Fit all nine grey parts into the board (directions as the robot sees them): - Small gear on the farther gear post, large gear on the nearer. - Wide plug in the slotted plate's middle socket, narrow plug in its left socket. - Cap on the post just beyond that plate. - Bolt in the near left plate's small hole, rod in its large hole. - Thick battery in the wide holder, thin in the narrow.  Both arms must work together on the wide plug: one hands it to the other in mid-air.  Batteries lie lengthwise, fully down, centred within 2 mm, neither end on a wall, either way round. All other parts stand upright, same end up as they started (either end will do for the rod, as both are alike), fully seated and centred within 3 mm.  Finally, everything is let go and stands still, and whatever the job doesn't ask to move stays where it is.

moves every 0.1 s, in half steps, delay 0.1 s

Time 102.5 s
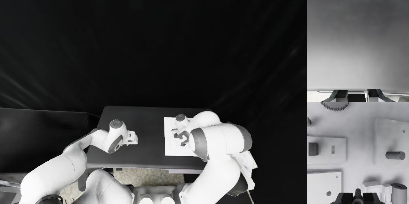C549 R570752368531595499595469499011e564613298 L450725337500600500600500502021e414619238

R457510466502502484490
R470512474502504484490
R475520481500502486490
R483528490500502488490
R492540497501502490490
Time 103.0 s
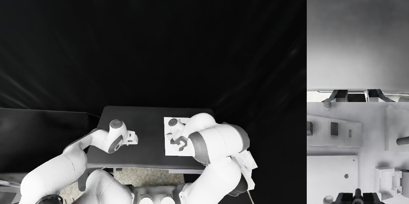C549 R562754361537593499593463499011e561613296 L450725337500600500600500502021e414619238

R496548503501502490490
R499544508501500492490
R500542518503500494490
R501538524503500494490
R500532528503500494490
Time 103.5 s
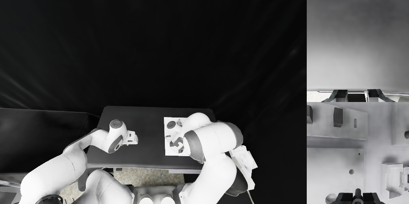C549 R561759359539592498592461499011e558615300 L450725337500600500600500502021e414619238

R500530530503500494490
R500530532503500494490
R500530530503500494490
R500530528503500495490
R500528528
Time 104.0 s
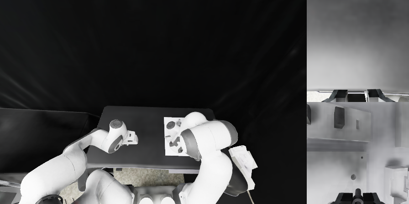C549 R561762360539592498592461499011e555617302 L450725337500600500600500502021e414619238

R502526526
R501522524
R501520524
R501518522
R501518522
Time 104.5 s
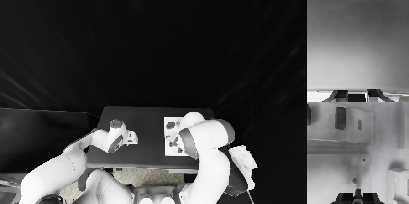C549 R561763361539592498592461499011e554618304 L450725337500600500600500502021e414619238

R503516520
R504514514
R503508508
R505508503
R504508501
